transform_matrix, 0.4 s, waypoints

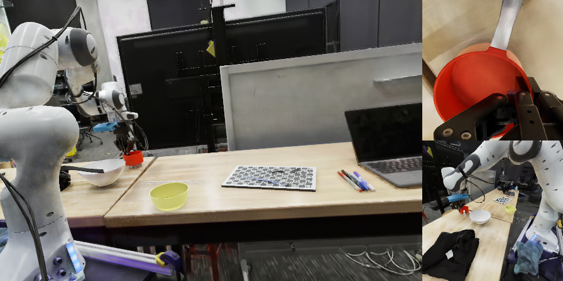R 641 260 41, -2 -7 -100, 25 97 -7, 6. Camera -376 -596 375, 90 37 -23, 36 -93 -11
matrix: -0.968 0.251 -0.024 0.641 0.252 0.965 -0.068 0.260 0.006 -0.072 -0.997 0.041; gripper: 0.006

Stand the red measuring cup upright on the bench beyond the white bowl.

matrix: -0.971 0.239 -0.016 0.648 0.240 0.969 -0.055 0.265 0.002 -0.057 -0.998 0.028; gripper: 0.000
